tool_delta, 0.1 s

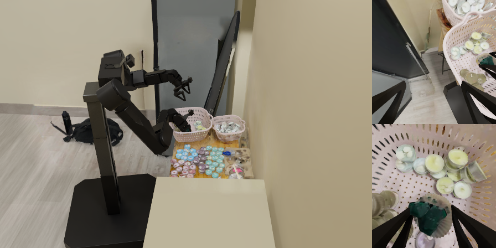R 8 1218 1714, 50 83 24, 44 0 -90, 65. L 4 1094 1935, 54 82 -17, -30 0 -95, 99. Camera 1255, 0 56 83, 100 0 0

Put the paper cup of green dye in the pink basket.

R500501500500500501496 L500500500500500500499
